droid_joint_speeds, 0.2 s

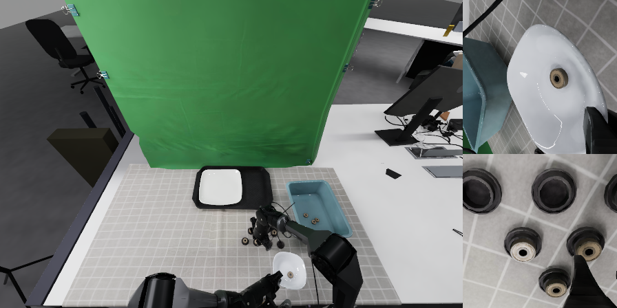R joints 36 109 -70 7 56 99, 266 -71 40, -7 8 -99, -92 -40 3, 29. L joints -88 101 -50 95 22 -26, 106 -124 83, 40 -63 -66, -37 55 -75, 3. Camera -48 33 923, 69 1 -72, 0 -100 -2

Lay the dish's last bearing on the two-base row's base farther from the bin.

[-0.03, -0.43, 0.11, 0.01, 0.40, -0.60, 0.72, 0.00, 0.00, 0.00, 0.00, 0.00, 0.00, 1.00]
